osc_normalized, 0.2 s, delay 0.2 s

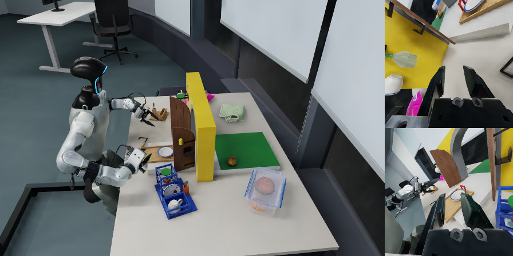R 245 -182 152, 54 84 0, 74 -49 -46, 25. L 266 154 85, 79 -44 -43, -59 -34 -73, 33. Camera 367 -1108 909, 6 82 -57, 100 -8 0

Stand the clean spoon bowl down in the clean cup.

[-0.040, 0.165, 0.024, 0.095, -0.010, 0.072, 0.37, -0.073, 0.122, 0.022, -0.137, 0.047, 0.112, 0.18]
